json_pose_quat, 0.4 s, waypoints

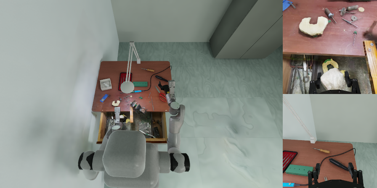R 563 -226 218, 96 15 -25, 16 -99 0, 70. L 333 140 -11, 63 3 -78, 9 -100 3, 58. Camera 25 -49 1140, 43 1 -90, 1 -100 -1
{"right": {"position": [0.563, -0.226, 0.218], "rotation": [0.050, -0.788, -0.061, -0.610], "gripper": 0.070}, "left": {"position": [0.333, 0.140, -0.011], "rotation": [0.000, -0.941, -0.046, -0.335], "gripper": 0.058}}

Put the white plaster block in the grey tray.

{"left": {"position": [0.307, 0.149, -0.102], "rotation": [0.004, -0.950, -0.061, -0.305], "gripper": 0.018}}
